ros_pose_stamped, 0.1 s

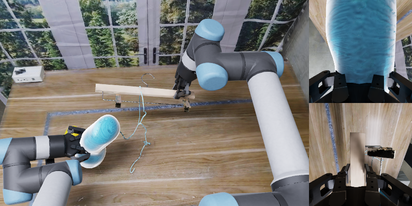R 617 -76 334, 0 26 -97, -100 0 0, 27. L 477 224 248, 22 -88 -41, 97 21 9, 40. Camera 42 46 1131, 55 -4 -83, -7 -100 0
right_pose: {position: {x: 0.6170, y: -0.0763, z: 0.3344}, orientation: {x: -0.703, y: 0.699, z: 0.091, w: 0.093}}
right_gripper: {position: 0.0270}
left_pose: {position: {x: 0.4770, y: 0.2238, z: 0.2479}, orientation: {x: 0.548, y: 0.636, z: -0.312, w: 0.445}}
left_gripper: {position: 0.0396}

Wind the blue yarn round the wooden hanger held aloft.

right_pose: {position: {x: 0.6247, y: -0.0723, z: 0.3197}, orientation: {x: -0.703, y: 0.699, z: 0.094, w: 0.091}}
right_gripper: {position: 0.0000}
left_pose: {position: {x: 0.4683, y: 0.2197, z: 0.2622}, orientation: {x: 0.548, y: 0.636, z: -0.311, w: 0.445}}
left_gripper: {position: 0.0001}
